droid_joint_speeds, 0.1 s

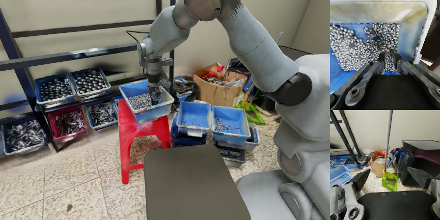R joints -100 61 70 135 41 -33 -24, 420 -320 523, 92 28 -28, 29 -96 0, 101. L joints 68 43 4 -95 -48 -1 56, 309 577 466, 1 0 -100, -94 -34 -1, 19. Camera -426 630 984, 80 -11 -59, -14 -99 0

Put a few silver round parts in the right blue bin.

[0.00, 0.00, 0.00, 0.00, 0.00, 0.00, 0.00, 0.00, -0.02, 0.01, 0.01, 0.01, 0.00, -0.01, 0.01, 0.83]
